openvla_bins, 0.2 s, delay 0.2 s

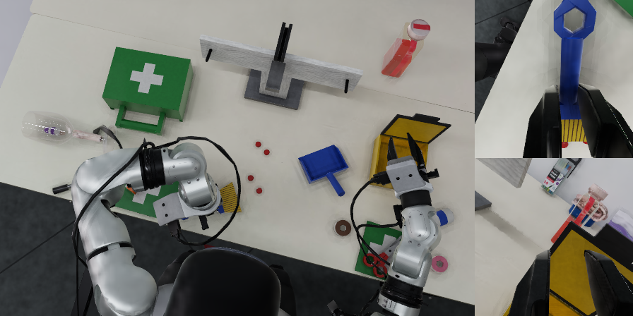R 300 -31 842, -8 -91 40, 87 -26 -42, 24. L -59 94 911, 2 25 97, -33 -91 24, 13. Camera 940, 0 -26 -97

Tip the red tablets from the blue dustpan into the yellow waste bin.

119 129 131 116 157 95 90 128 128 128 128 128 128 0
